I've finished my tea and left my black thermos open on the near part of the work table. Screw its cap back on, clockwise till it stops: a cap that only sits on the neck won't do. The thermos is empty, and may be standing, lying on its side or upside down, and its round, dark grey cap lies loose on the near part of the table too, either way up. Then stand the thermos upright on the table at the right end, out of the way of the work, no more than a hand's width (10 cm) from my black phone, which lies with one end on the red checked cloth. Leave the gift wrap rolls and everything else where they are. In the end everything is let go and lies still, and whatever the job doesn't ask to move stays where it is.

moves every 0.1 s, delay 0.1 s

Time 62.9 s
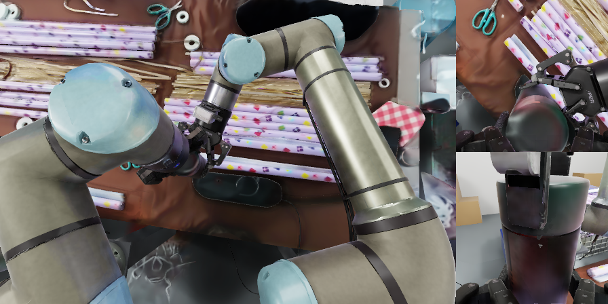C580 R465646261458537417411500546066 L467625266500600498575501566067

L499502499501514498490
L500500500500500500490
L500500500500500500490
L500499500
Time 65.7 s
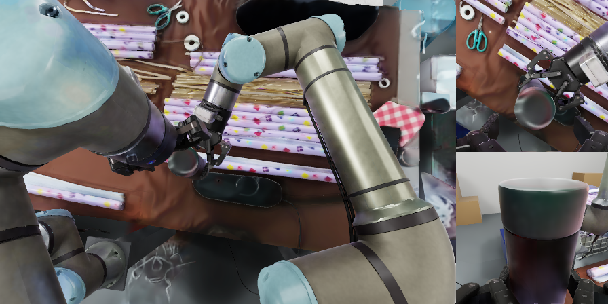C580 R465646262458537417411500546066 L467607266501600497591500542088

hold
R508501503
R532507511501499500490
R566514521503499499490
R602520527504498499490
R630523525504499498490
R652526516503498498490
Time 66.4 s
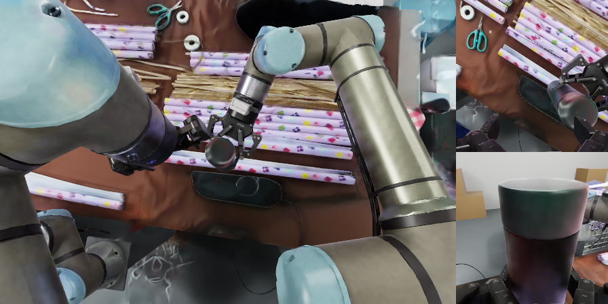C580 R491651269459540418410500544066 L467607266501600497591500542088

R603517507
R610516497502498499490
R626517485502498500490
R613515485
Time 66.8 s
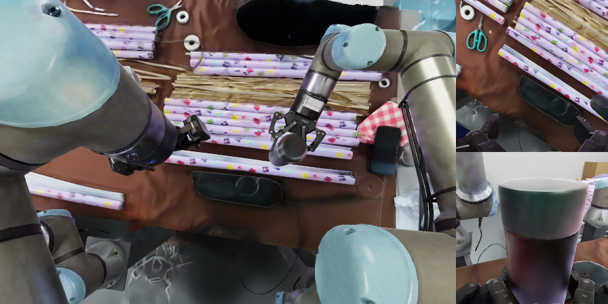C580 R534659270462543418409500542066 L467607266501600497591500542088

R608512475500498500490
R611512463499497499490
R600510466
R587508460499498500490
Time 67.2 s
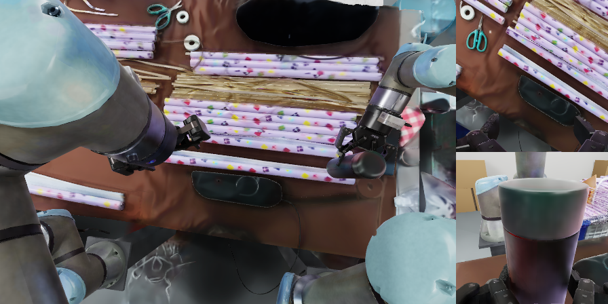C580 R578664260464543417408500540066 L467607266501600497591500542088

R582506455499499501490
R599507440498498502490
R571504451498498501490
R542502468
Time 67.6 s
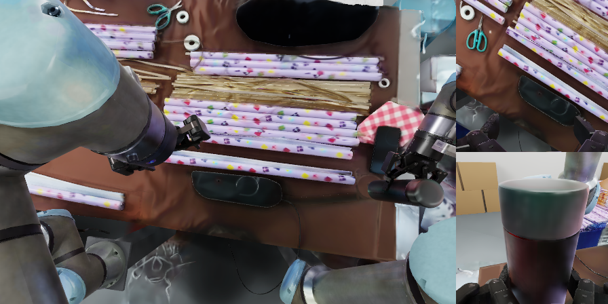C580 R608667243466541415407500538066 L467607266501600497591500542088

R519501485
R504500496
R501499500
hold
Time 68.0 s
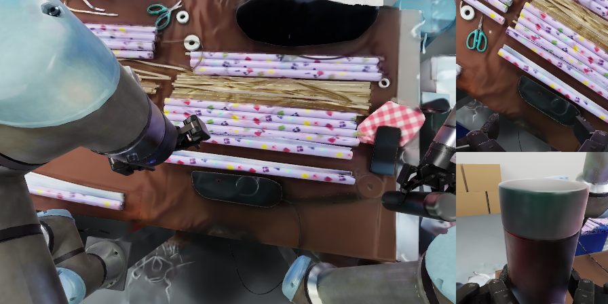C580 R615667237466540415407500537066 L467607266501600497591500542088

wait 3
R501514500
R500542501
R499554500
R498537499
R499511499
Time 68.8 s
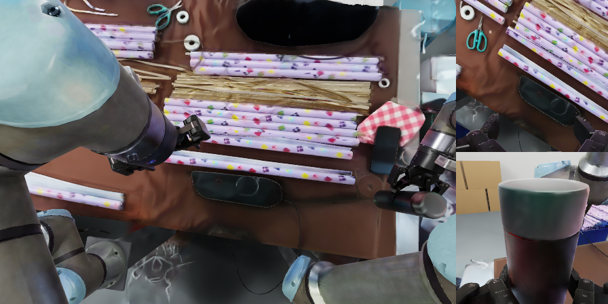C580 R615678237466541415407500537066 L467607266501600497591500542088

R499501500
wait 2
R499504500
R499508500
R499510500
R500509500
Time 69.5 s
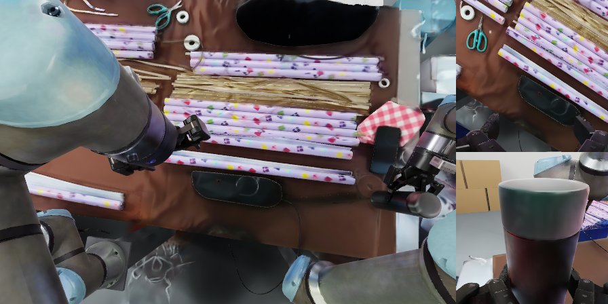C580 R615682237466540415407500537066 L467607266501600497591500542088

R500508500
R499506500
R499505500
R499504500
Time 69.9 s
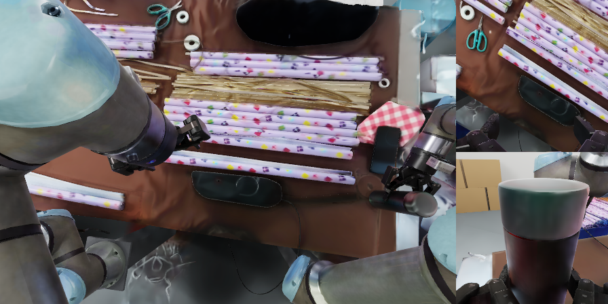C580 R615685237466540415407500537066 L467607266501600497591500542088

R499504500
R499503500
R499503500
R500503500
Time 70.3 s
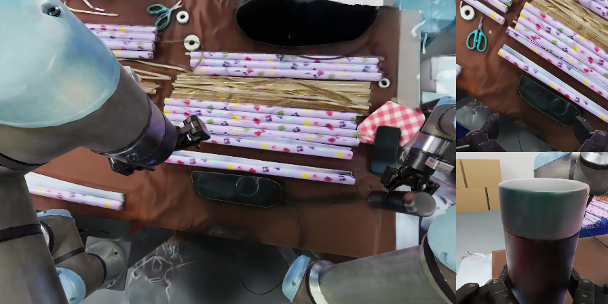C580 R615686237466540415407500537066 L467607266501600497591500542088

R499504499
R499504499
R499504499
R500503500
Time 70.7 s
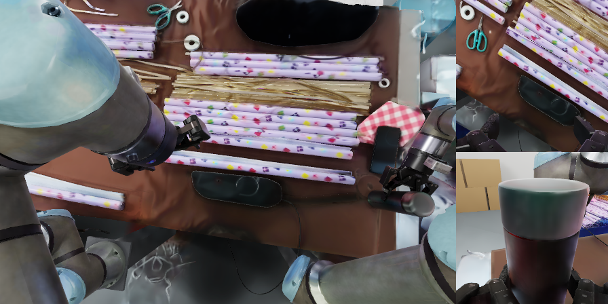C580 R615687237466540415407500537066 L467607266501600497591500542088

R500504500
R500500500
hold
R500499500
hold
R500499500500500500522
R500500500500500500522
R500500500500500500522
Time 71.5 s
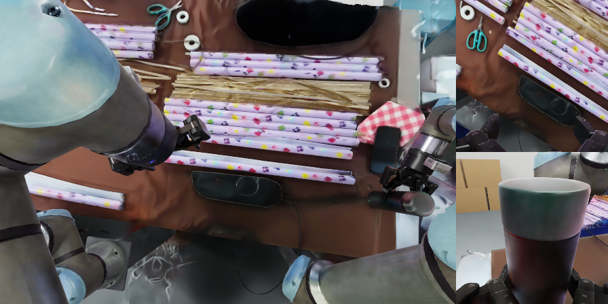C580 R615687237466540415407500537066 L467607266501600497591500542088

R500500501500500500517
hold
hold
hold
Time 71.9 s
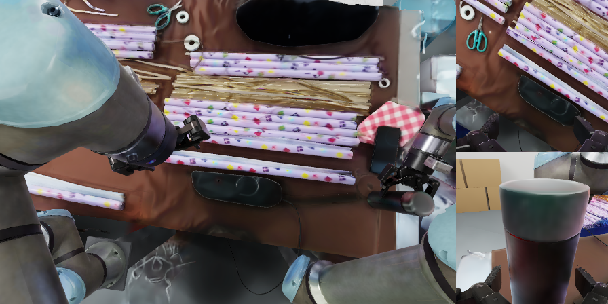C580 R615686237466540415407500537087 L467607266501600497591500542088

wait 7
R502497505
R504494510
R506492514
R506492514
R506492514
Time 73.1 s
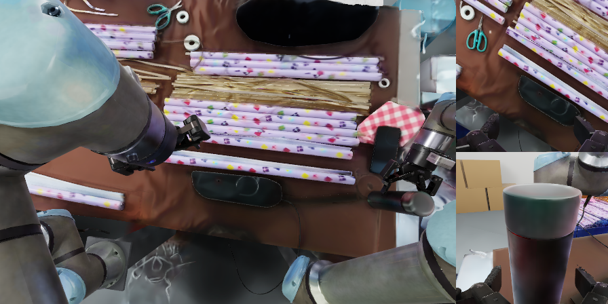C580 R616685240466540415407500537087 L467607266501600497591500542088

R505492514
R505493513
R505493512
R510484524
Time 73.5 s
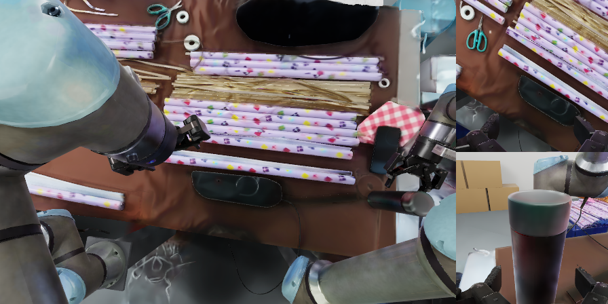C580 R618682245466540415407500537087 L467607266501600497591500542088

R514474537
R511479531
R505491513
hold
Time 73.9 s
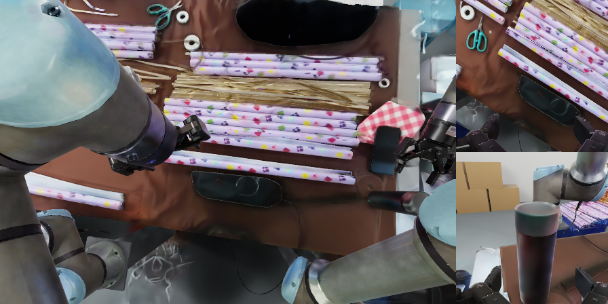C580 R622675255466540415407500537087 L467607266501600497591500542088

hold
hold
hold
hold
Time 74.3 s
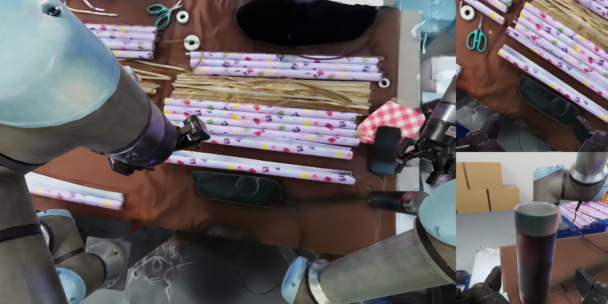C580 R622675255466540415407500537087 L467607266501600497591500542088

hold
hold
hold
hold
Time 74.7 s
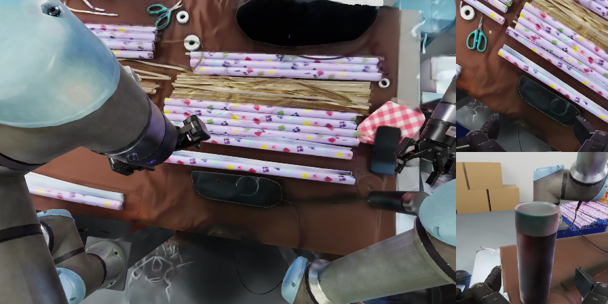C580 R622675255466540415407500537087 L467607266501600497591500542088

hold
hold
hold
hold
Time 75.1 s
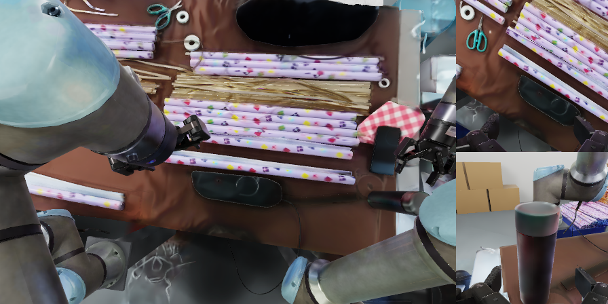C580 R622675255466540415407500537087 L467607266501600497591500542088

done
